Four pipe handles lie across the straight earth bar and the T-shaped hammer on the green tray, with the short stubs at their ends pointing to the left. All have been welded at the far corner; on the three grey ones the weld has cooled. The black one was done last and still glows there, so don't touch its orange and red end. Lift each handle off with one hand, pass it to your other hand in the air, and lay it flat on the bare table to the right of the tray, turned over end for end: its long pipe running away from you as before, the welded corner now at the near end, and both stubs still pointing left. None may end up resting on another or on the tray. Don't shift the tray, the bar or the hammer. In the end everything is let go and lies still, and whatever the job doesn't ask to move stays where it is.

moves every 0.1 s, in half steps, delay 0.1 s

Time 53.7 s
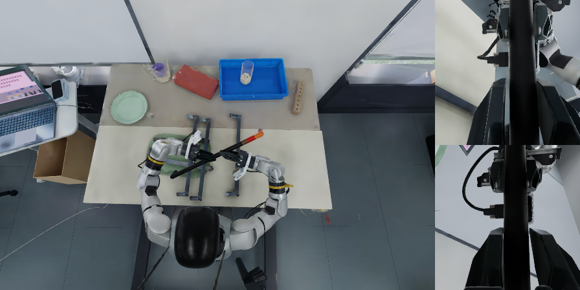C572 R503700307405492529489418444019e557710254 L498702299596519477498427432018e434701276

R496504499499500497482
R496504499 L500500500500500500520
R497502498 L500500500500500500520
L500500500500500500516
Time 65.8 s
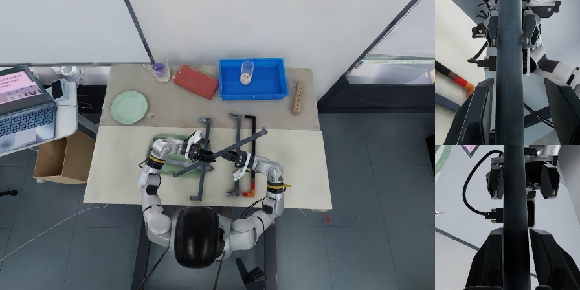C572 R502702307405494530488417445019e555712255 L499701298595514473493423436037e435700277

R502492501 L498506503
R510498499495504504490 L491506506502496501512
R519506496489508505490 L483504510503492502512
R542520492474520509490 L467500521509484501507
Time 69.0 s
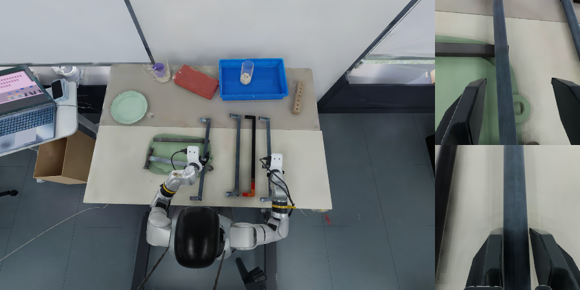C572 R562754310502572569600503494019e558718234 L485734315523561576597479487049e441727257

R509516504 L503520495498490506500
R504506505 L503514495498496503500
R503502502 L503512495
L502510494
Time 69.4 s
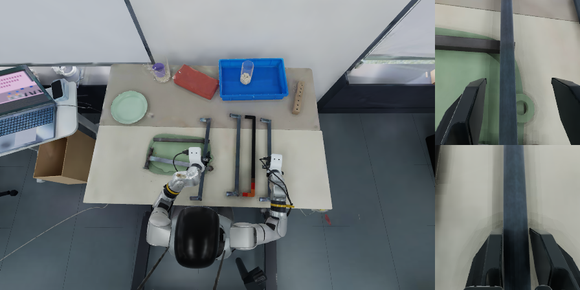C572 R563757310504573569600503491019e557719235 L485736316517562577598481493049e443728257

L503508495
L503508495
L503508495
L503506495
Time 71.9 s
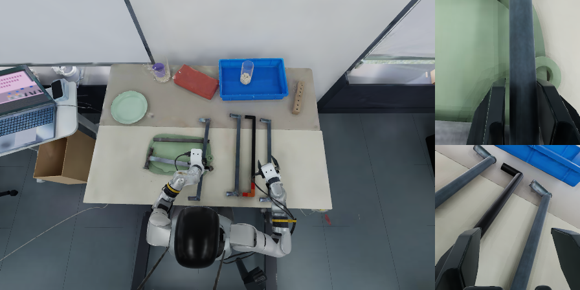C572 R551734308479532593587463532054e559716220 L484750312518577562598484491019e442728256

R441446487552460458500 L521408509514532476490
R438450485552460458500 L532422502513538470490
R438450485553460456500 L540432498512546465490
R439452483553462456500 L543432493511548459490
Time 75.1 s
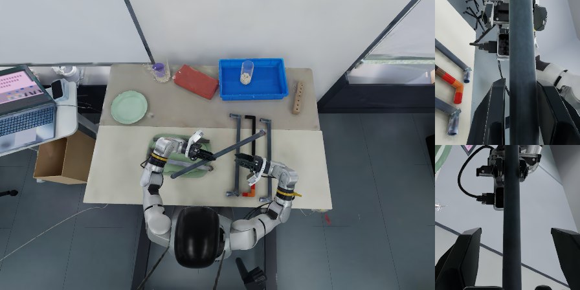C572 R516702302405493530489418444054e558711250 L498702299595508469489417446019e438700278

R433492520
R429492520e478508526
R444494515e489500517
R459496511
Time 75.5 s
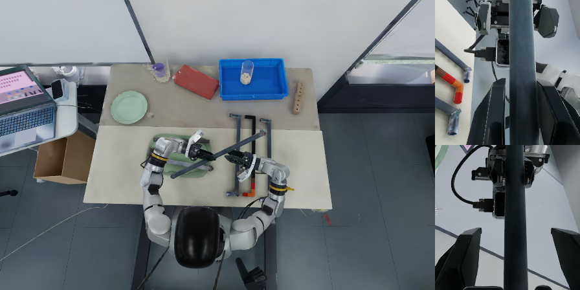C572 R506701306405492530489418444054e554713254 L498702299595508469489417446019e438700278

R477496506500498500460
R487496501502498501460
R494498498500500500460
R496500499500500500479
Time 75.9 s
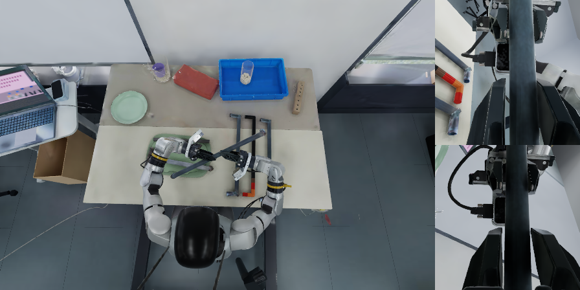C572 R503700307405493529489418444019e554713255 L498702299595508469489417446019e438700278

R497502501501500498481
R497502501501500498481
R497502501501500498481
L500502500500500500520
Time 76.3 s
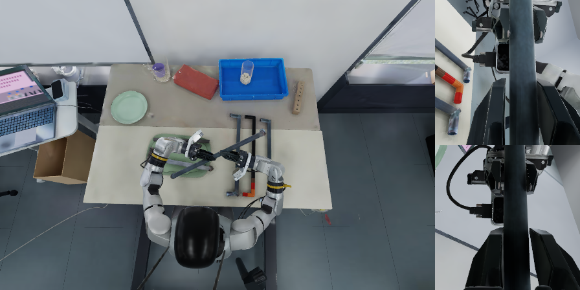C572 R503700307405492529490418444019e554713255 L498702299595508469489417446019e438700278

L500502500500502500520
L500502500500502500516
R501492498 L500506500
R500494500 L499510502
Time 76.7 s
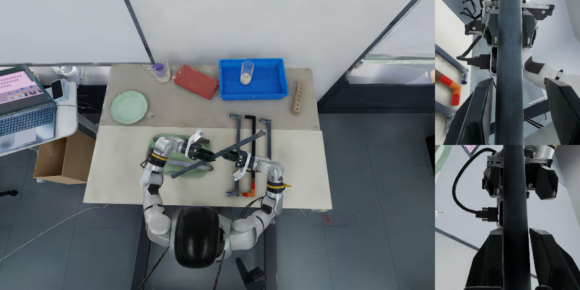C572 R502701307405495530487418444019e554713255 L498701298594506468487417446037e438699278

R500494500 L499510502
R500492500 L499508502
R508498498495504504490 L494504506502496501512
R517504497489508505490 L487498508506492499512
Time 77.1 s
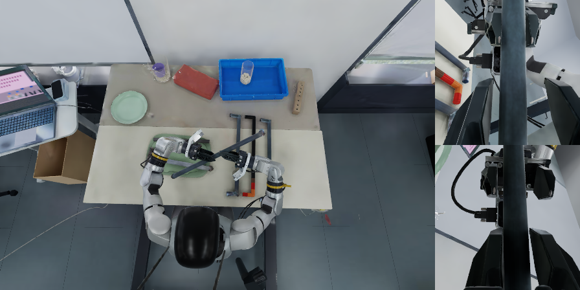C572 R502701307405495530488418445019e554713254 L498701298594507468488417445040e437699278

R539514492474520509490 L471490519516484498507
R554524488464528510490 L459480525523478498500
R569528486453536517490 L449474529530472498500
R574524490452542521490 L444470530533470498500
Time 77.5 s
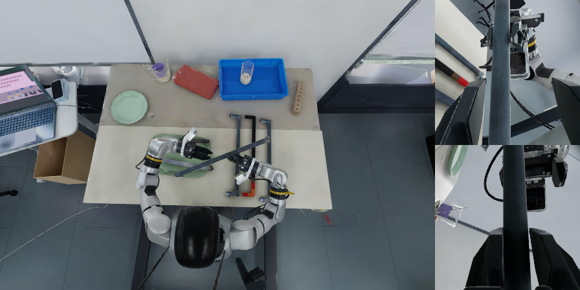C572 R510708305410499543483409463019e556715247 L493701302597511479495422437049e433700276

R578524495447546525490 L442472529533470501500
R577524496446546526490e525482420 L446474526534470503500
R578522502446546531490 L447480525533472505500
R579526505444546533490 L448486523533472508500
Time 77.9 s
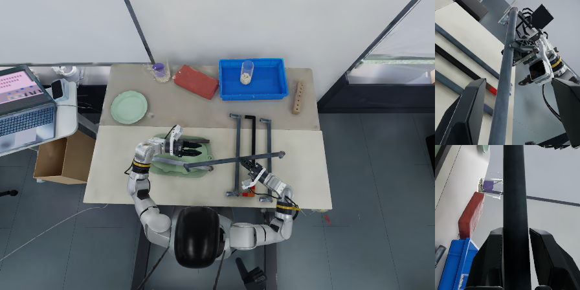C572 R525717303428510568491401506019e561714231 L482698308599517502512438423049e424700270

R581524509447546536490 L451492523531472511500
R584526508446546538490 L449498522530470513500
R585526509445546543490 L452504521527470513500
R587526507447544544490 L452506521528470516500
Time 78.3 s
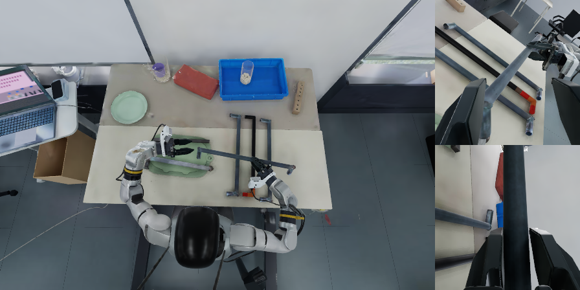C572 R540724304447524582519409538019e563710224 L474699311595522522530452417049e419701264

R587526507449546548490 L456512519527470518500
R591526508448548549490 L457514517525468519500
R591524508451550551490 L461516515524468518500
R593524509454550551490 L462514513523468520500
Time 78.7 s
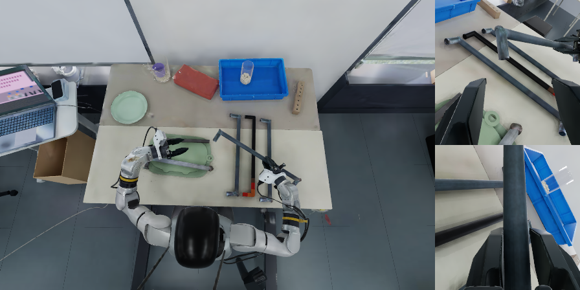C572 R554729305463538585555435552019e564707223 L467703314587527541548467419049e415704258

R591524508458552551490 L465518513520468521500
R588524509460552548490 L467520509519466522500
R585528506463554545490 L469520506517466521500
R582534504464554543490 L471520504515464520500e490512462
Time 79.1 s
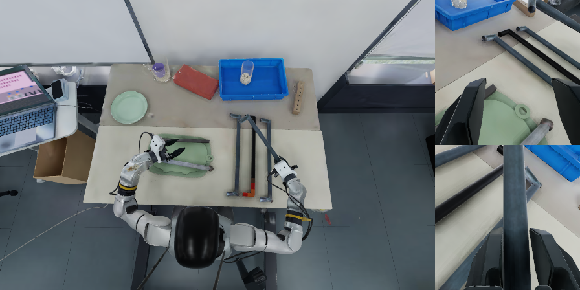C572 R567733307477548584583465543019e565706225 L463707315576532557564479426049e413707253

R574546501467554538490 L473520504514464519500
R570552499469552532490 L478522500512464518500
R555556496473544523490 L482520498509466516500
R546562492475538519490 L482520495506468513500
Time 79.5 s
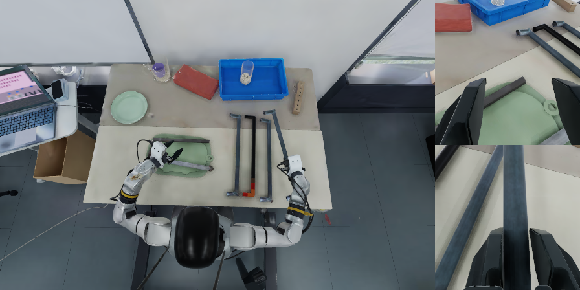C572 R580741309493562578599495513019e565706233 L459712316556535575581494442049e413710247

R532562492481528511490 L482522495504472512500
R528558495484522506490 L483524493502474508500
R521552495487514501490 L484522494502478508500
R521542495491510496490 L486522496500480507500
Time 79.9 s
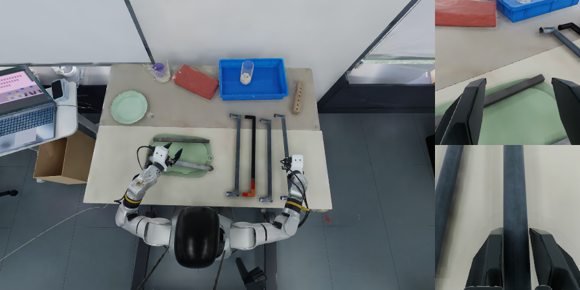C572 R583753309499570571600505496019e563709238 L457715315542535583589499455049e414713244

R514528493493504496490 L488518497498486506500
R511514498497502493490 L488516497498490506500
R509502501500498493490 L491514496499494504500
R508500498501498496490 L493512496
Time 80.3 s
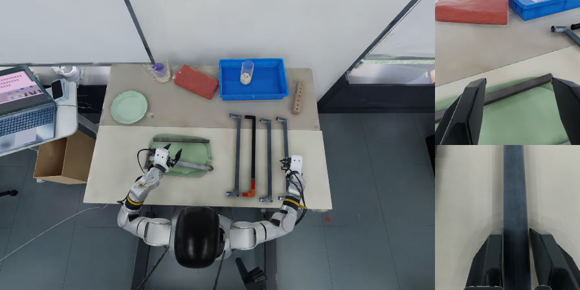C572 R584757309502572569600505493019e562711240 L457716315537536586592500460049e415715243

R508498496499496494527 L494508498
R508498496499496494527 L494506498
R507496497499496494521 L494508498
R506498494 L494508498
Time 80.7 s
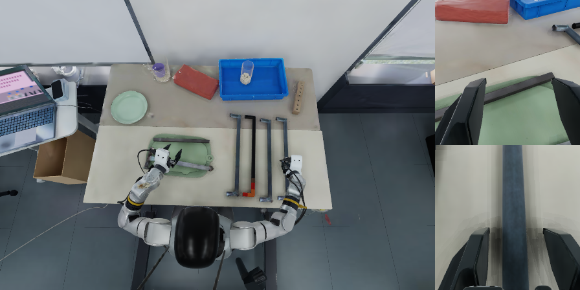C572 R585757309502572569600504493042e562711240 L457716315536536586592501461049e415715243

R503500495 L497506498
R503500495
hold
R501476496506500499500
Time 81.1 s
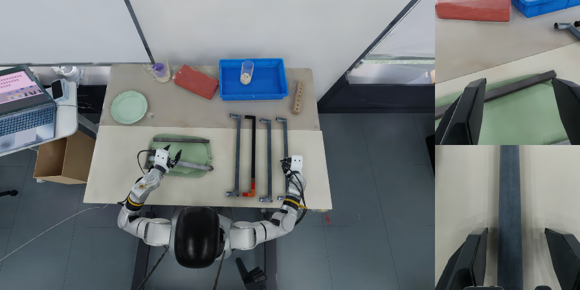C572 R585757309503572569600502494044e562710239 L456717315536536586592501461049e415715242

R500450493510500499500
R498420496526500501500
R493406500538500504500
R493408503538500504500
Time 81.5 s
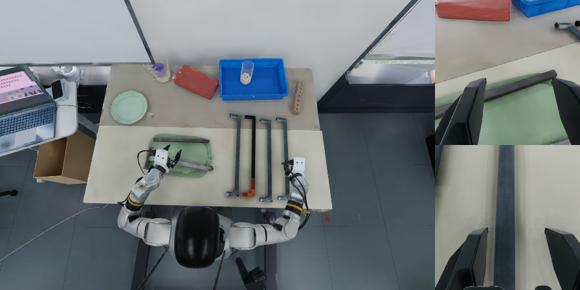C572 R586749305504566575600501494044e564709233 L456717315535536586592501461049e415715242

R496406507535500502500
R499434509523502501500
R498462506513502502500
R501484506508502503500
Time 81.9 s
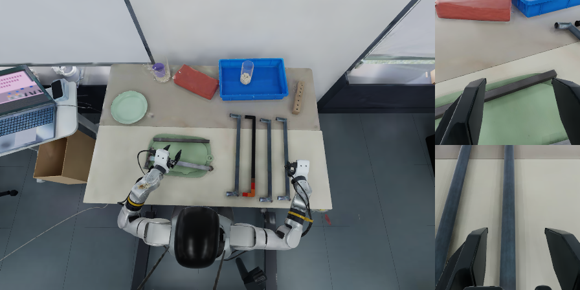C572 R585737306504555584600501495044e564708227 L456717315535536586592501461049e415715242

R502492501
R503496499
hold
hold
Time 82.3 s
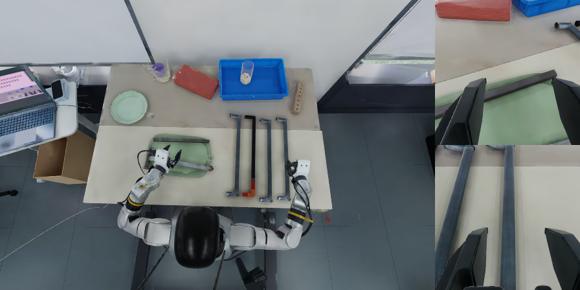C572 R585737307504554584600501495044e564708227 L456717315535536586592501461049e415715242

hold
hold
hold
hold
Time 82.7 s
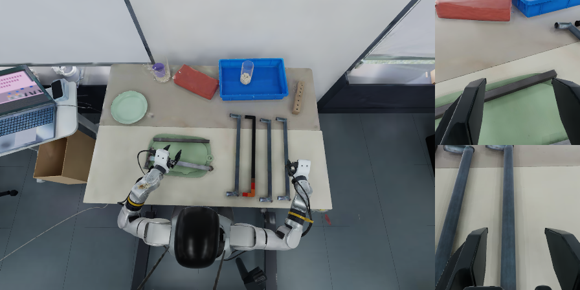C572 R585737307504553585600502494044e564708227 L456717315535536586592501461049e415715242

hold
hold
hold
hold
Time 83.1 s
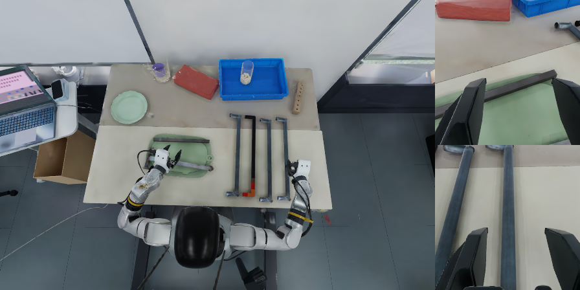C572 R585737307504553585600502494044e564708227 L456717315535536586592501461049e415715242

hold
hold
hold
hold
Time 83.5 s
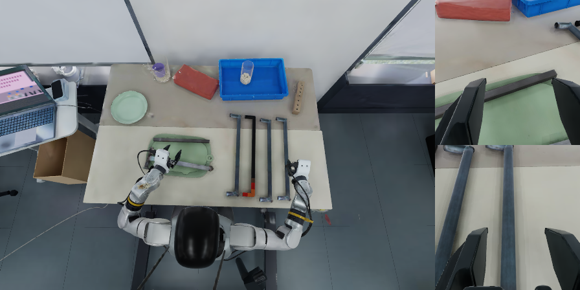C572 R585737307504553585600502494044e564708227 L456717315535536586592501461049e415715242

hold
hold
hold
hold
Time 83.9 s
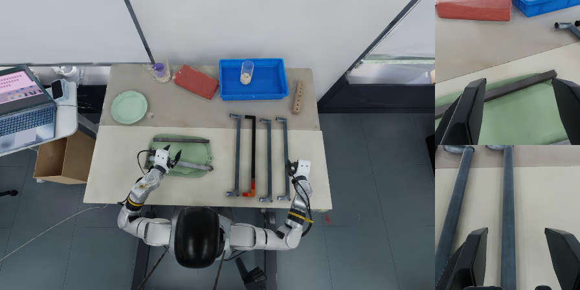C572 R585737307504553585600502494044e564708227 L456717315535536586592501461049e415715242

done
